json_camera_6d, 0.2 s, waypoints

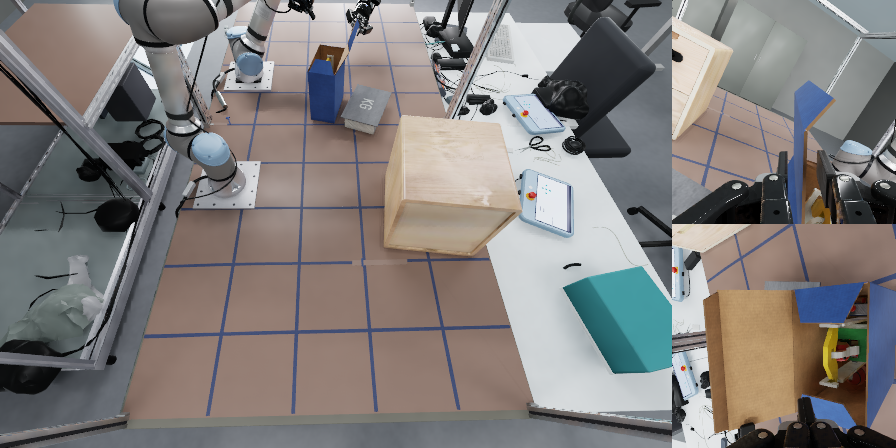R -92 -817 1117, 54 52 66, -81 11 58, 0. L 87 -833 1226, -22 85 -48, -85 -41 -34, 25. Camera 993, 2 -49 -87
{"right": {"position": [-0.092, -0.817, 1.117], "rotation": [-0.226, 0.848, -0.479, -0.809, 0.111, 0.577], "gripper": 0.000}, "left": {"position": [0.087, -0.833, 1.226], "rotation": [0.486, -0.330, -0.809, -0.845, -0.413, -0.339], "gripper": 0.025}}

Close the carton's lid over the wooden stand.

{"right": {"position": [-0.092, -0.817, 1.117], "rotation": [-0.225, 0.848, -0.480, -0.809, 0.113, 0.577], "gripper": 0.000}, "left": {"position": [0.085, -0.830, 1.223], "rotation": [0.484, -0.332, -0.809, -0.846, -0.412, -0.337], "gripper": 0.024}}
